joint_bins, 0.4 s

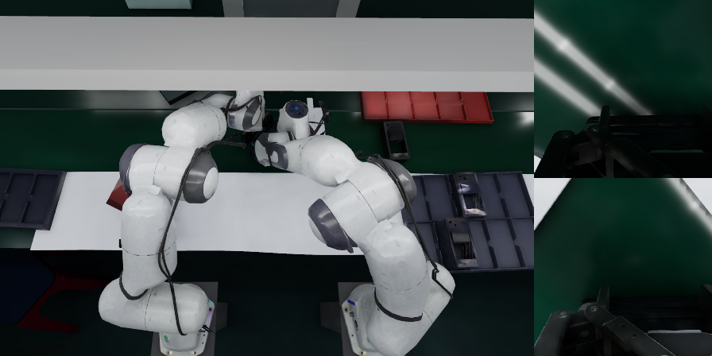R joints 45 35 -18 -114 26 151 -37, 560 -20 21, 7 7 -99, -70 72 0, 85. L joints -7 43 -13 -96 3 135 115, 623 71 19, -9 -9 -99, 70 -71 0, 86. Camera 2 39 1184, 36 0 -93, 1 -100 0

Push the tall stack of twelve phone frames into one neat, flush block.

128 132 128 135 128 126 130 245 124 126 128 124 128 130 124 246
